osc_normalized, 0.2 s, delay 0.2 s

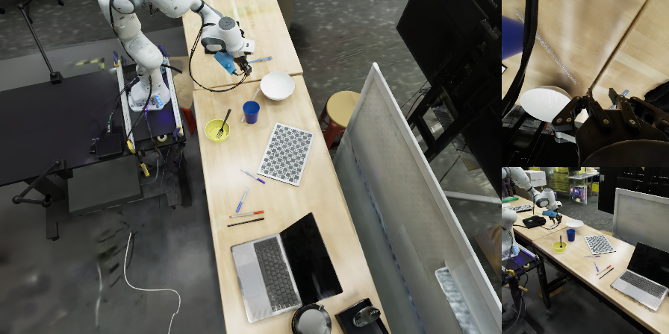R 88 465 95, -8 23 -97, -94 -33 0, 45. Camera 1258 150 1371, -44 13 -89, 28 96 0

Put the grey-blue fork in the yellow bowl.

[-0.104, 0.080, -0.036, -0.040, -0.012, -0.053, -0.01]
